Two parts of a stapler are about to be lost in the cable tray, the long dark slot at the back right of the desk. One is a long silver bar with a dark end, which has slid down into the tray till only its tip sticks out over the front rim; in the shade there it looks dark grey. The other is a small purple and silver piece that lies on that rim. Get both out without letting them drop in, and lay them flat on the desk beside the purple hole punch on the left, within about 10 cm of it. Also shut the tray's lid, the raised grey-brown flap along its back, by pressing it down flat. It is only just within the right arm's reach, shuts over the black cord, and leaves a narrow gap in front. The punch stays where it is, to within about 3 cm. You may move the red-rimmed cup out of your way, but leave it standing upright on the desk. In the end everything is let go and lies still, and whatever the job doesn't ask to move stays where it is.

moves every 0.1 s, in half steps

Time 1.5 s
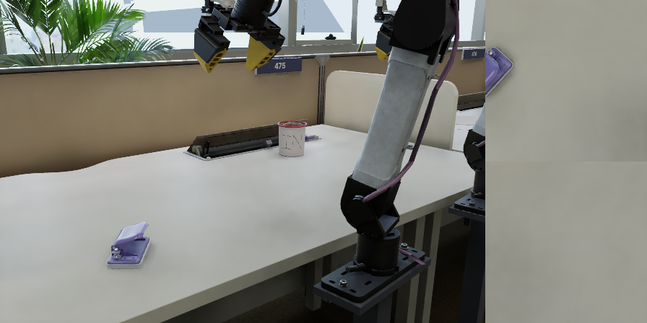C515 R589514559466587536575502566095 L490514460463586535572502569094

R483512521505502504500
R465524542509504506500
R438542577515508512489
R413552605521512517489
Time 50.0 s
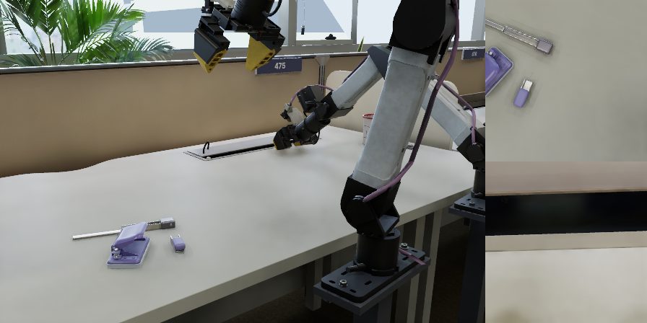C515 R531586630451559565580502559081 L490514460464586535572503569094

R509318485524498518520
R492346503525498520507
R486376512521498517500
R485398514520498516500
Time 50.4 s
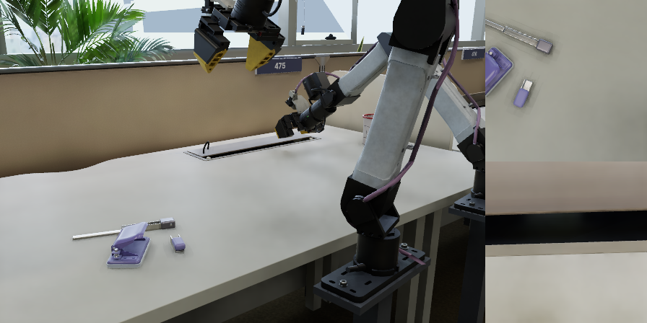C515 R533577628450556566580502559094 L490514460464586535572503569094

R484402515520498516500
R484400515520498516500
R483398518521498517500
R485400517520498516500
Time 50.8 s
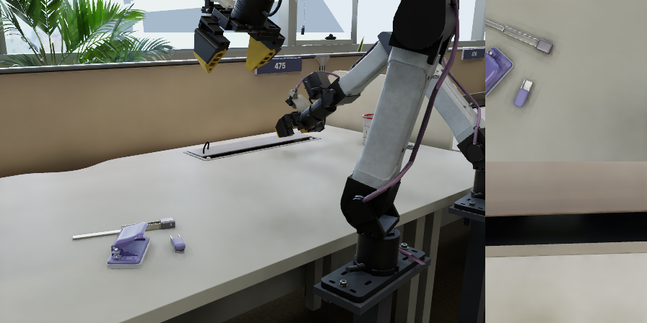C515 R533575628450555566580502559094 L490514460464586535572503569094

R484410515519498514500
R486434512515498512500
R491468508509500506500
R496496505
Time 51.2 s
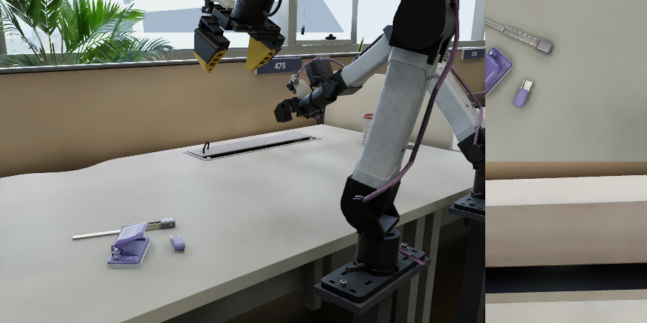C515 R532564630446546571580502560094 L490514460464586535572503569094

R498510501
R501510502
R500512500
R500514500
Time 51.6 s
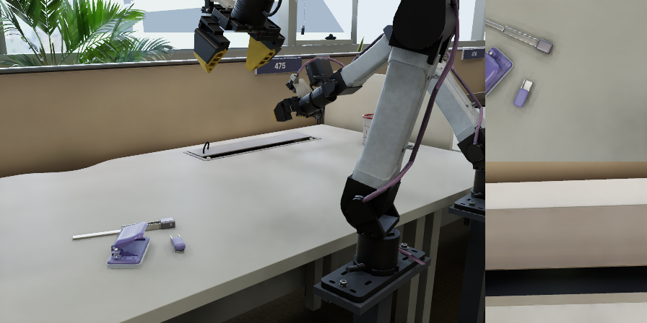C515 R532563630446546571580502560094 L490514460464586535572503569094

R500514500
R502514499
R502516499
R501516497
R501516497
R502516499
R502516499
R502514499
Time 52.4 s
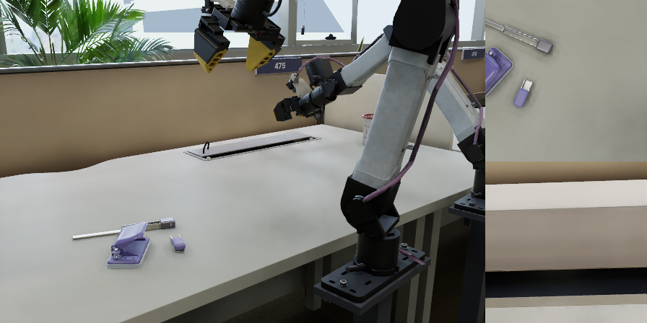C515 R532563630446546571580502560094 L490514460464586535572503569094

R502514499
R501510497
R501506497
hold
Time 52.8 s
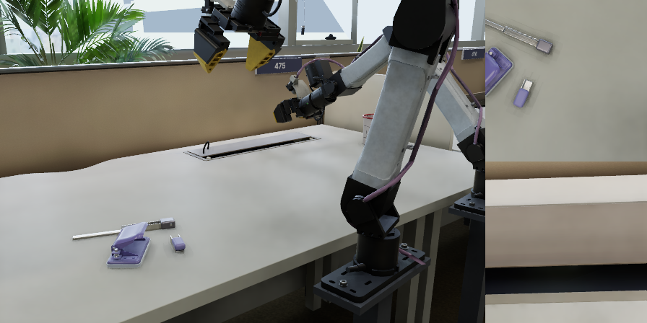C515 R532564630446546571580502560094 L490514460464586535572503569094

hold
hold
hold
hold
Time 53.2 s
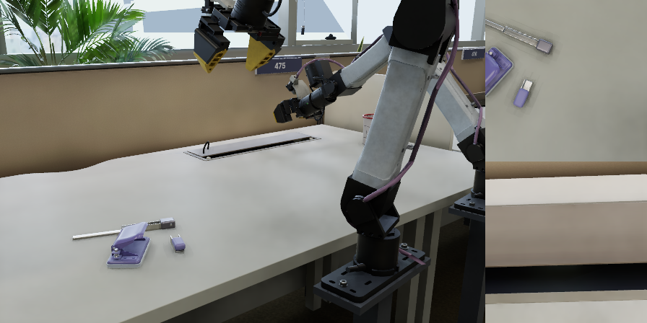C515 R532564630447546571580502560094 L490514460464586535572503569094

done
